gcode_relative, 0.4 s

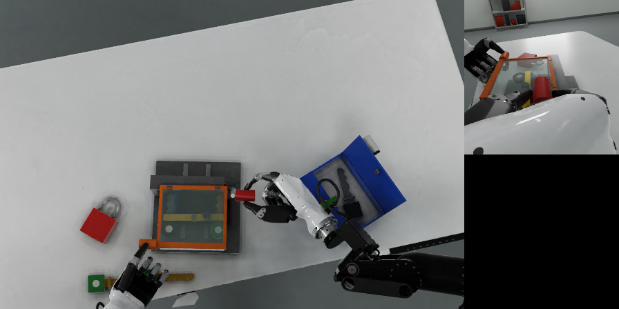R 371 -62 130, 26 92 -28, 95 -29 -6, 22, tips -19 117 200, -20 166 220, -32 110 174, -53 115 167, -72 125 156. L 330 155 91, 84 -46 28, 25 -13 -96, 20, tips 30 115 189, 33 172 200, 39 126 148, 60 131 142, 81 134 135. Camera 170 16 1276, 25 -6 -97, -24 -97 0

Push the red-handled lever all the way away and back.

T1 G91 G1 X-31.8 Y8.2 Z-21.3 A5.6 B-6.1 C-0.6 S0.0
T2 G91 G1 X0.0 Y0.0 Z0.0 A0.0 B0.0 C0.0 S0.0
